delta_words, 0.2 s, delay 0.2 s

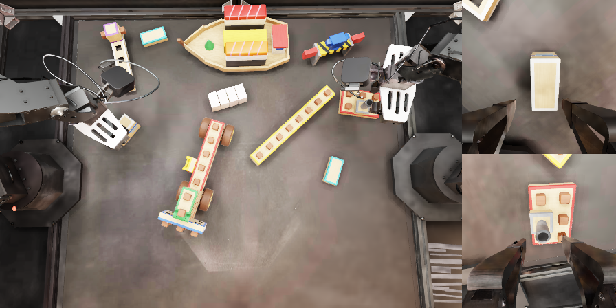R 319 619 202, 0 100 0, 15 0 99, 39. L -273 637 135, 2 100 1, 78 -1 -62, 52. Camera 697, 0 99 13, 100 0 0

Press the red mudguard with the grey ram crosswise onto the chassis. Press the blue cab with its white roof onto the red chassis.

R down 17 tipaway 0 close 1 L right 17 down 19 away 11 tipaway 1 tipright 1 open 1
